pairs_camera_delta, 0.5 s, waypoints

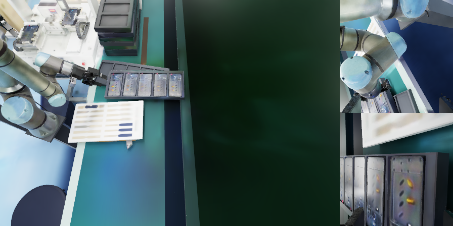R -386 -184 1012, 80 26 54, -60 33 73, 88. L -783 -402 865, 58 72 38, -50 -6 86, 88. Camera 915, 1 -42 -91

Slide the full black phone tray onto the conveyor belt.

R: position x=+8 y=+14 z=+28 | L: rotation rx=+0.1 ry=-0.1 rz=+0.0
